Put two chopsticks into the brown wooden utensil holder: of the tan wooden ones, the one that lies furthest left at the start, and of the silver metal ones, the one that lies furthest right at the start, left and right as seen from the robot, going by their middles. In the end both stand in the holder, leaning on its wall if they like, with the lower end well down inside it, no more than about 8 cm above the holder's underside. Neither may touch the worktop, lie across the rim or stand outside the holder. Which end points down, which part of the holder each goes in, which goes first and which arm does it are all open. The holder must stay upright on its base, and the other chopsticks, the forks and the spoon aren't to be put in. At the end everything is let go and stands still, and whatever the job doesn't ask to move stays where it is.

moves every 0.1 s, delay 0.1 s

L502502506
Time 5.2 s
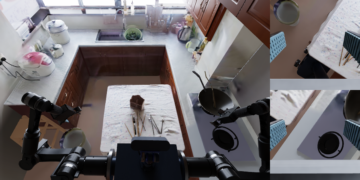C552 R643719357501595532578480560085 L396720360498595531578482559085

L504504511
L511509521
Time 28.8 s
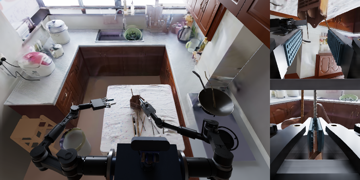C552 R516795449452518586587499549009 L454772429582537544450508586042

R500500500500500500505
hold
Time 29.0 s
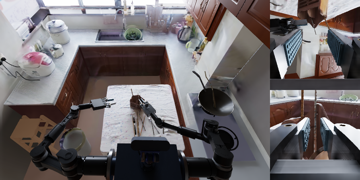C552 R516795449452518586587499549017 L454772429582537544450508586042

hold
hold
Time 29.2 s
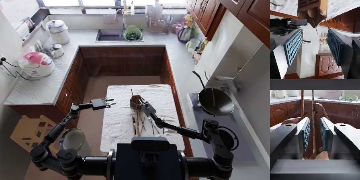C552 R516795449452518586587499549017 L454772429582537544450508586042

R503499495
R506498490
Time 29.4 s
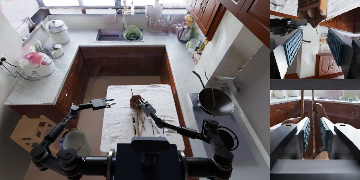C552 R516795449452518586587499549017 L454772429582537544450508586042

R514496482
R521494474
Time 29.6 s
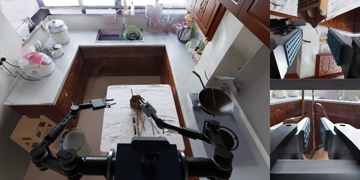C552 R518794446452518586587499549017 L454772429582537544450508586042

R527492471500500500514
R533492471500500500514
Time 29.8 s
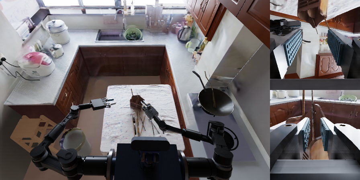C552 R523793440452518586587499549019 L454772429582537544450508586042

R537491474500500500522
R539491477500501500515
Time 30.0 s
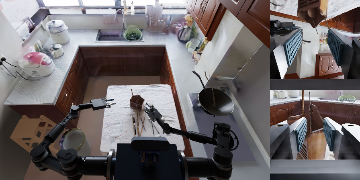C552 R531790432451518586587499549032 L454772429582537544450508586042

R538491481500501500512
R535492484500500500505
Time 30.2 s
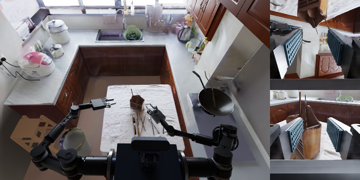C552 R537789429452518586587500549040 L454772429582537544450508586042

R526495490
R517497495
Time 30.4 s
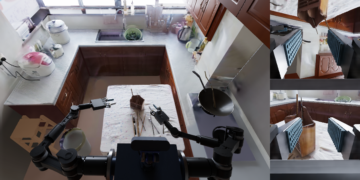C552 R544787426452518586587500549042 L454772429582537544450508586042

R507499498
hold
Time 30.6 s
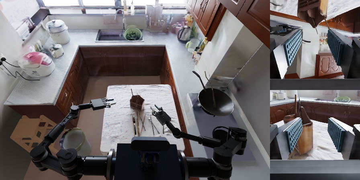C552 R547786425452518586587499549042 L454772429582537544450508586042

hold
hold
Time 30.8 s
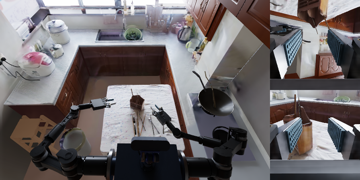C552 R547786425452518586587499549042 L454772429582537544450508586042

hold
hold
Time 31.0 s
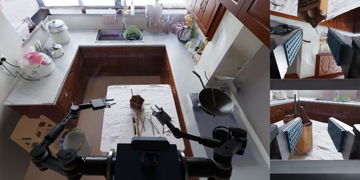C552 R547786425452518586587499549042 L454772429582537544450508586042

hold
hold
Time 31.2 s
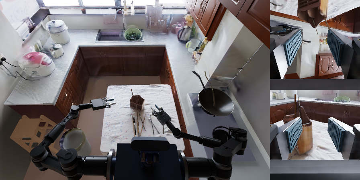C552 R547786425452518586587499549042 L454772429582537544450508586042

hold
hold
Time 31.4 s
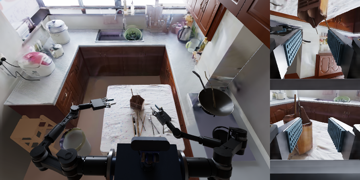C552 R547786425452518586587499549042 L454772429582537544450508586042

hold
hold
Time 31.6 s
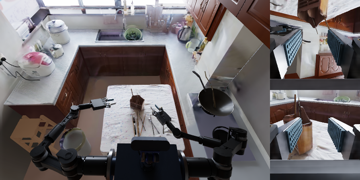C552 R547786425452518586587499549042 L454772429582537544450508586042

hold
hold
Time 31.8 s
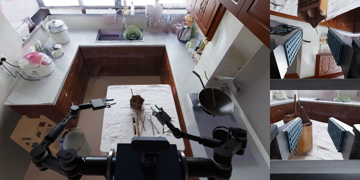C552 R547786425452518586587499549042 L454772429582537544450508586042

done
